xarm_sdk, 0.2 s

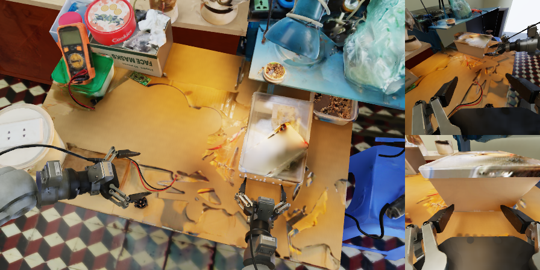R 530 -212 30, 92 4 -38, 4 -100 0, 100. L 441 89 163, 46 -73 -50, -85 -53 0, 100. Camera 244 -103 992, 37 9 -93, 24 -97 0
right.set_servo_cartesian([529.7, -211.7, 30.5, -179.4, -67.4, 1.8])
right.set_gripper_position(850)
left.set_servo_cartesian([441.5, 88.7, 163.1, -179.5, -60.1, -58.3])
left.set_gripper_position(850)

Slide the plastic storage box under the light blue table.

right.set_servo_cartesian([535.2, -210.9, 32.3, -179.3, -67.6, 1.9])
left.set_servo_cartesian([441.2, 88.4, 163.9, -179.6, -60.3, -58.3])
